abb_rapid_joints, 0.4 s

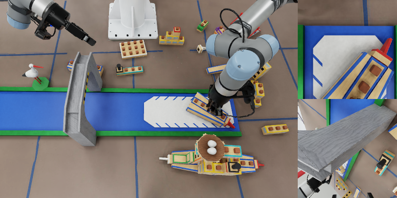R joints 15 -94 116 -10 80 141, 321 -161 204, 42 77 -49, -68 -10 -73, 51. L joints -48 -119 -88 -96 -121 -138, 562 302 64, 1 2 -100, 100 -7 1, 17. Camera 845 -9 791, -42 7 -91, 8 100 5
T_ROB_R: MoveAbsJ [15.3,-94.0,115.5,-10.5,79.9,140.8], vmax, fine, tool0;
T_ROB_R: g_MoveTo 50.8;
T_ROB_L: MoveAbsJ [-47.8,-119.5,-88.3,-96.4,-121.4,-138.5], vmax, fine, tool0;
T_ROB_L: g_MoveTo 16.9;

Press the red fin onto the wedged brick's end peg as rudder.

T_ROB_R: MoveAbsJ [13.4,-101.3,122.6,-14.6,77.9,144.0], vmax, fine, tool0;
T_ROB_R: g_MoveTo 51.3;
T_ROB_L: MoveAbsJ [-47.7,-119.4,-88.1,-96.4,-121.4,-138.6], vmax, fine, tool0;
T_ROB_L: g_MoveTo 0.0;
